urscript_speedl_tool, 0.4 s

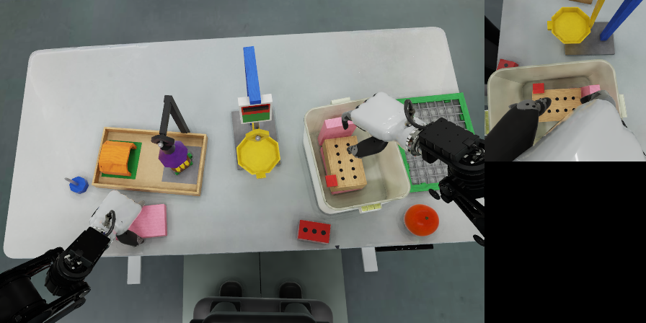R 182 737 270, -39 92 2, -7 -5 100, 38, tips 30 96 226, 41 153 226, 11 109 168, -6 123 161, -22 138 155. L -314 912 124, 0 100 -1, -5 1 100, 73, tips -55 74 231, -64 169 224, -16 105 170, 1 120 164, 17 134 159. Camera 869, -5 96 29, 100 5 0

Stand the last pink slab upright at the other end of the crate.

speedl(in_tool([0.000, 0.000, 0.000, 0.00, 0.00, 0.00]), a=5) # right
rq_move(144) # right
set_thumb([0.000, 0.000, 0.000]) # right
set_index([0.000, 0.000, 0.000]) # right
set_middle([0.000, 0.000, 0.000]) # right
set_ring([0.000, 0.000, 0.000]) # right
set_little([0.000, 0.000, 0.000]) # right
speedl(in_tool([-0.055, -0.012, -0.104, 0.05, -0.28, 0.19]), a=5) # left
rq_move(99) # left
set_thumb([0.000, 0.000, 0.000]) # left
set_index([0.000, 0.000, 0.000]) # left
set_middle([0.000, 0.000, 0.000]) # left
set_ring([0.000, 0.000, 0.000]) # left
set_little([0.000, 0.000, 0.000]) # left
